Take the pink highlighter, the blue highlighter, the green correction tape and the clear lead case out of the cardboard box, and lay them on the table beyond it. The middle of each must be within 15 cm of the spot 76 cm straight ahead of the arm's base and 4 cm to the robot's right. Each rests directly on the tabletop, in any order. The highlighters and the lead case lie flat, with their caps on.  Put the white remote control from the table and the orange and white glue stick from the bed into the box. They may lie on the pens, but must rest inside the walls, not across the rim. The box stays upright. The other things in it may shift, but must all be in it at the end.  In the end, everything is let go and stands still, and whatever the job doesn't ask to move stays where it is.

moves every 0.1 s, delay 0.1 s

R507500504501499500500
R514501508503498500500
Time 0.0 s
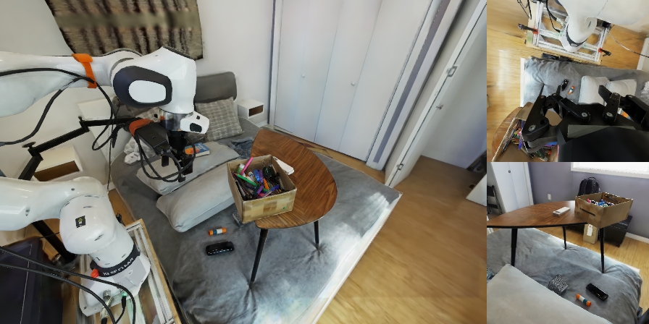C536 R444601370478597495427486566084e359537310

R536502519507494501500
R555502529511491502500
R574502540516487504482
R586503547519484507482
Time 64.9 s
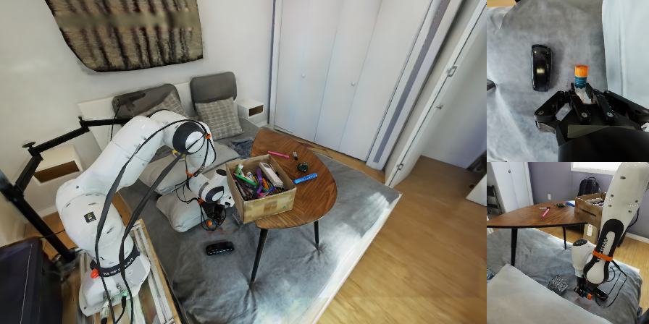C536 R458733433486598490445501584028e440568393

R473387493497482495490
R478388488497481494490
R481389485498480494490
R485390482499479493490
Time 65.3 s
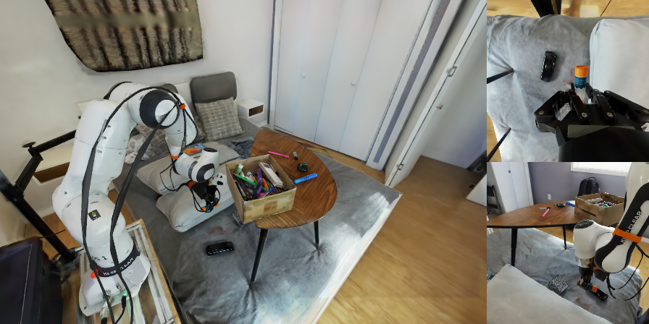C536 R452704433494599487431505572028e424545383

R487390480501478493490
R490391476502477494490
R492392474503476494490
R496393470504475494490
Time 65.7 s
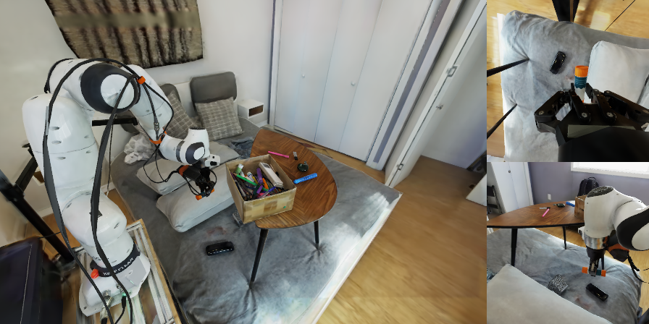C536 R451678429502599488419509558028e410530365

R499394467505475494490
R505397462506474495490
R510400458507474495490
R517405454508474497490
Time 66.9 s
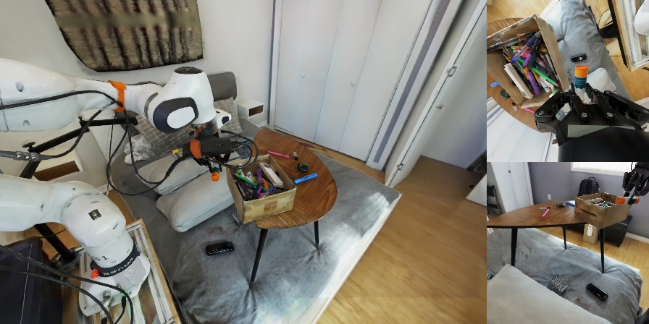C536 R478611390508598516401510492028e379532306

R585494500493479506490
R575509532489483506490
R566518556486487505490
R548520564487491504490
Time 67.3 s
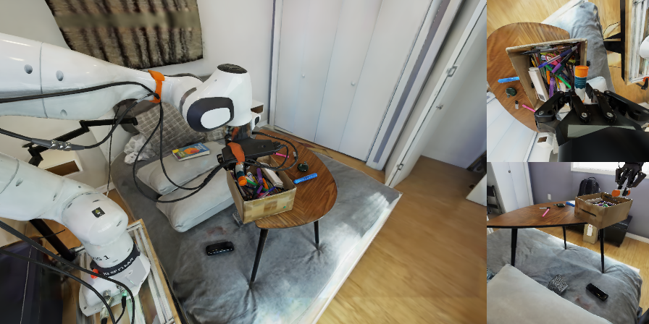C536 R500612386501599512404505473028e395526319

R534519563489494502490
R523520546493496501490
R516520530497497501490
R511516519
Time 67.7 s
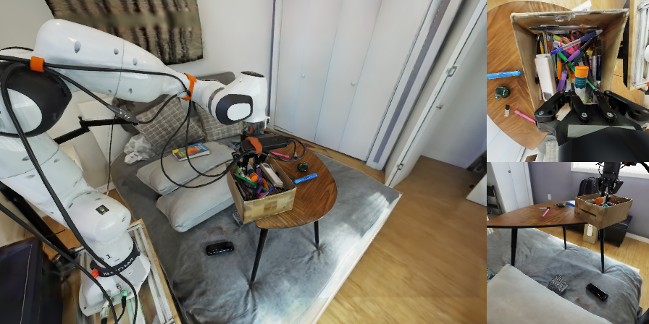C536 R507621398499600501405499469028e406524337

R508512515503498500490
R507505514504498500490
R505501514504498500490
R505500513504498499514
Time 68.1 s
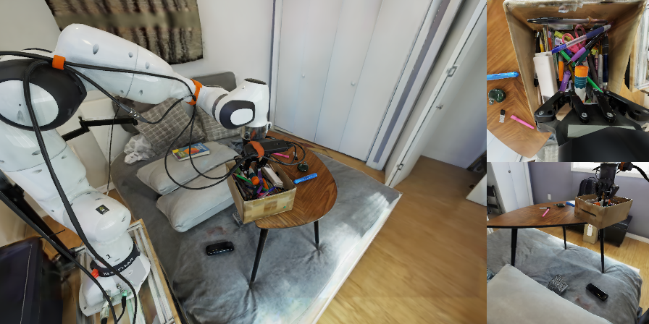C536 R508625399499600499405498469028e408525342

R505499513504498499511
R505499513504498499511
R504498513504498500505
R504497513504498500500
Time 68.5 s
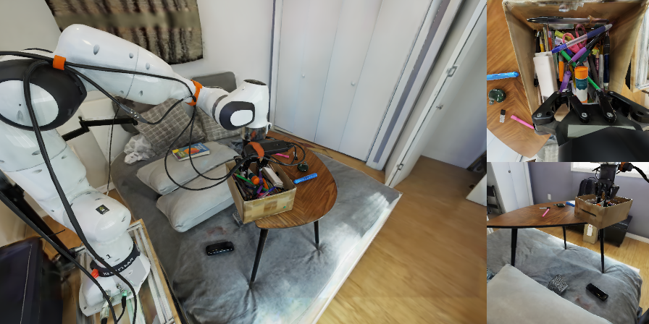C536 R508626399499600499405499469039e408525342

R505496513504498500500
R505496512503499500500
R505496510
R506497507
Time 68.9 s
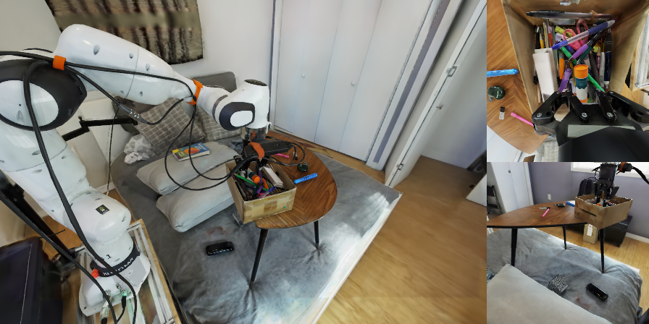C536 R508625400498600502405499468039e408525342

R505498505
R504499503
hold
R497501499
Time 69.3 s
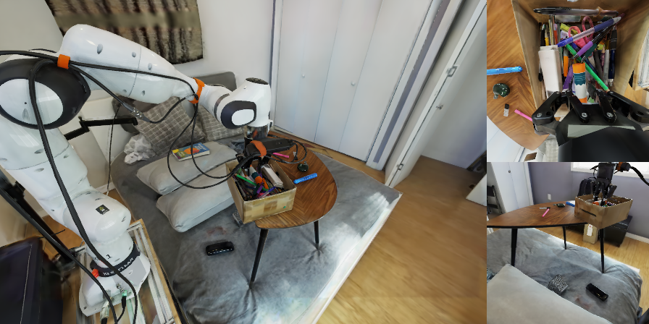C536 R510625402500600503405500468039e409525344

R496500498
R495499497
R495499497
R495499497
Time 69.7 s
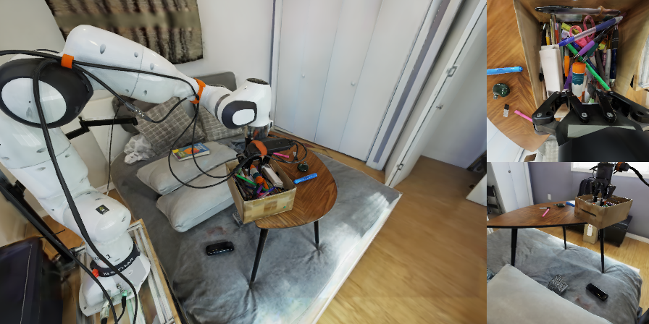C536 R510625403500600502405500468039e409525345

R495499497
R495499497
R495499497
R495499497
R495499498
R496500498
R496501499
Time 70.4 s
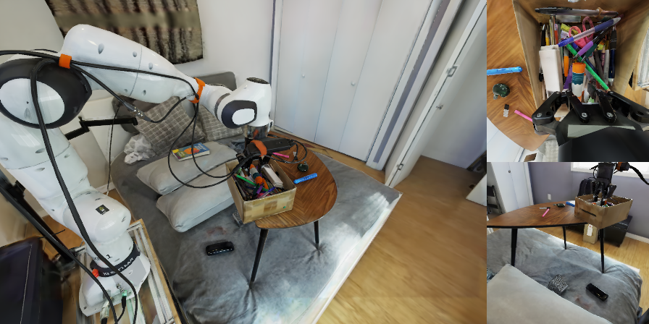C536 R510624402499600503405500468039e409525344

R497502499
R497502499
R498502499
R498502499
R498497499
R498491499
R498474499499500500509
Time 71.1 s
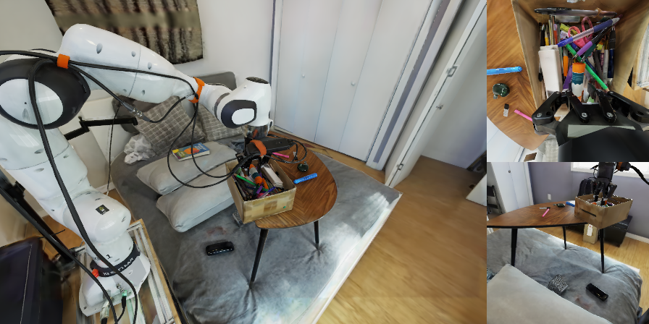C536 R509624402499600503405500468039e408525343

R499458499499500500509
R504444499499500498540
R510434500500501497536
R513443500499502496534
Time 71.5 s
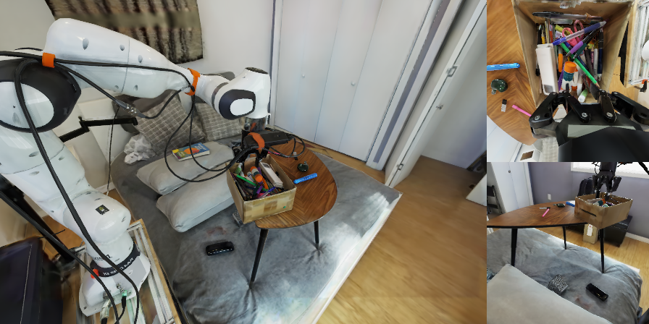C536 R506615402496600503406497466055e407524340

R514455500499502496524
R515473501498502496515
R515485502498502496505
R515492502497502497500
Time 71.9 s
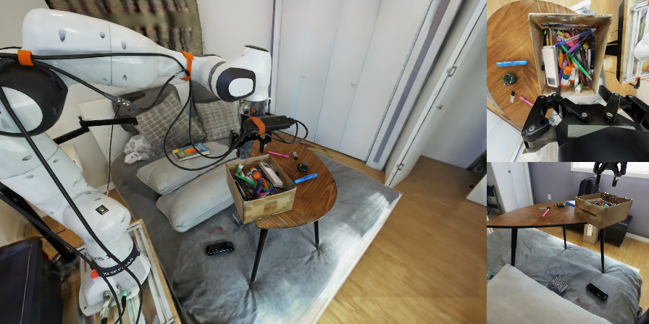C536 R505603401496600504406498465084e405524337

R515493502497503497500
R515493502498503496500
R516493502498503496500
R514495503498502497500
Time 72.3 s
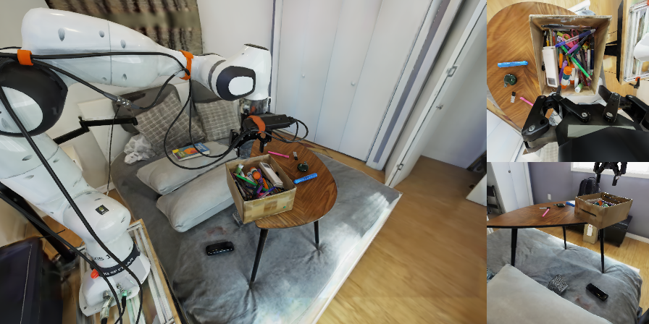C536 R506602401497600503406498467084e405524337

R512497503498501498500
R508500502
R504501501
hold
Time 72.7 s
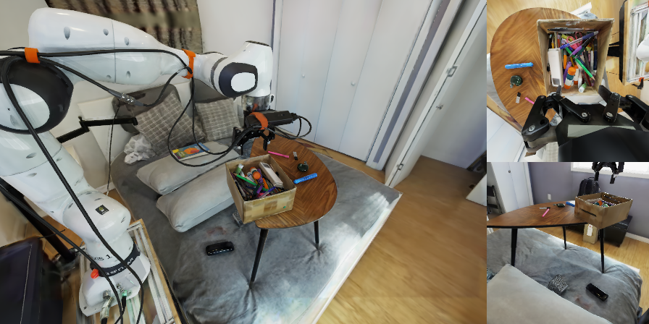C536 R509602402499600502405500467084e406524339

hold
R498499498
R498499498
R498499499
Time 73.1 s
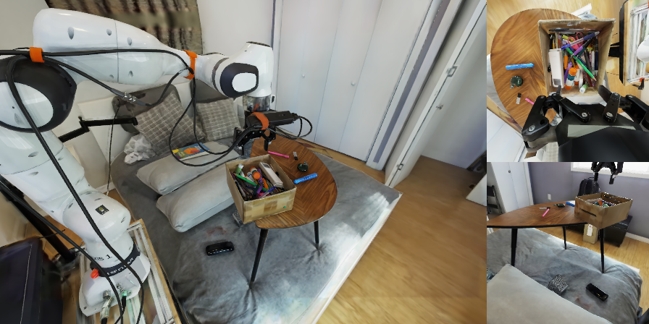C536 R510602402499600501405500468084e407524340

R497499499
R497499500
R497499500
R497499500
R498499500
R498500500
hold
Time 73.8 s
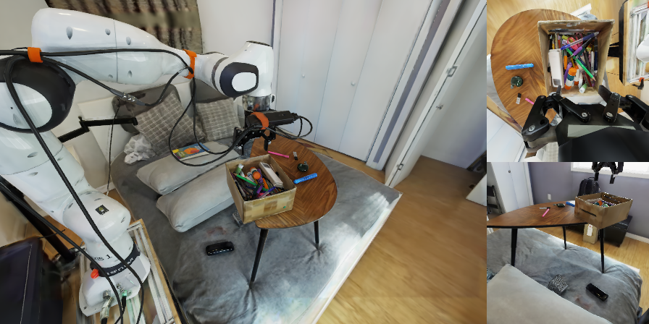C536 R509602402499600501405499468084e407524340

R499501500
R499502501
R499502501
R499502501
R499502501
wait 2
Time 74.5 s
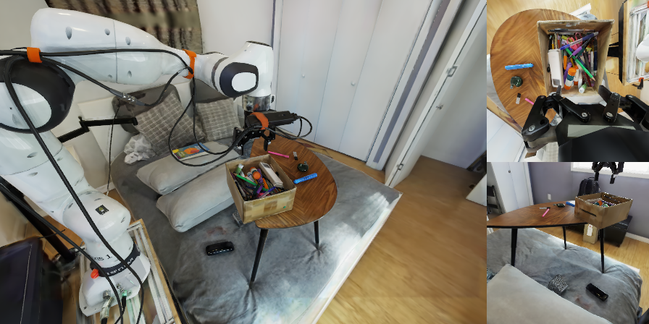C536 R509602402499600501405499468084e407524340

hold
hold
hold
hold
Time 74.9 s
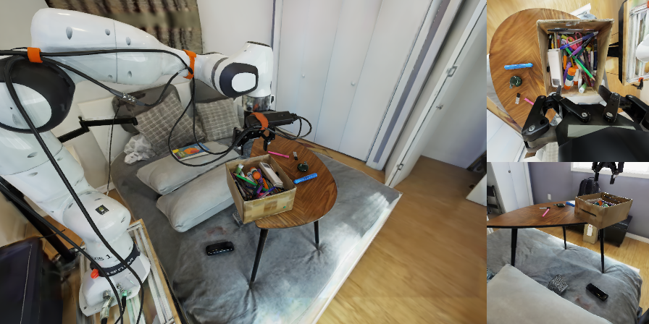C536 R509602402499600501405499468084e407524340

hold
hold
hold
hold
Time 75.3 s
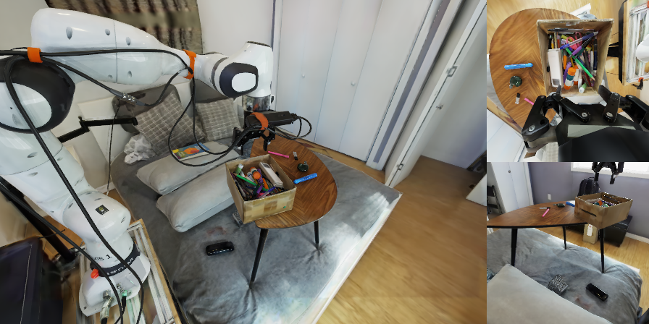C536 R509602402499600501405499467084e407524340

done
